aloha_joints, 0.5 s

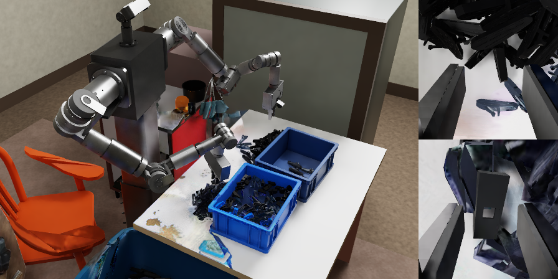R joints 139 -106 -128 -59 31 107 -2, 353 22 36, -13 12 -98, 73 -66 -18, 26. L joints -127 -74 122 -102 -37 122 -34, 507 395 183, 1 0 -100, -12 -99 0, 28. Camera 874 -1473 1332, -28 78 -56, 94 34 0
[-2.218, -1.288, 2.135, -1.779, -0.646, 2.138, -0.601, 0.35, 2.431, -1.845, -2.235, -1.037, 0.535, 1.867, -0.033, 0.33]

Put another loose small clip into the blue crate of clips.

[-2.218, -1.288, 2.135, -1.779, -0.646, 2.138, -0.601, 0.37, 2.431, -1.846, -2.239, -1.022, 0.535, 1.858, -0.038, 0.32]
